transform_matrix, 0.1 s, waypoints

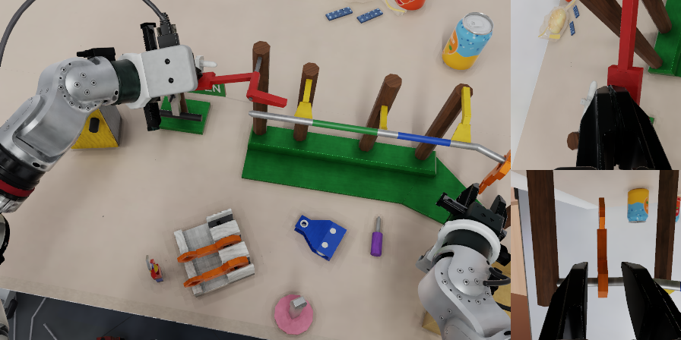R 364 -290 150, 87 -35 -35, 38 92 1, 25. L 432 104 198, 68 -52 -53, -72 -33 -60, 0. Camera 75 -59 662, 45 10 -89, 22 -97 0
right matrix: -0.323 0.380 0.867 0.364 0.140 0.925 -0.354 -0.290 -0.936 0.007 -0.352 0.150; gripper: 0.025
left matrix: -0.136 -0.724 0.676 0.432 -0.789 -0.333 -0.516 0.104 0.598 -0.604 -0.526 0.198; gripper: 0.000

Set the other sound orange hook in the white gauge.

right matrix: -0.329 0.379 0.865 0.382 0.144 0.925 -0.351 -0.299 -0.933 0.009 -0.359 0.142; gripper: 0.026
left matrix: -0.142 -0.726 0.672 0.432 -0.784 -0.332 -0.524 0.104 0.604 -0.602 -0.522 0.198
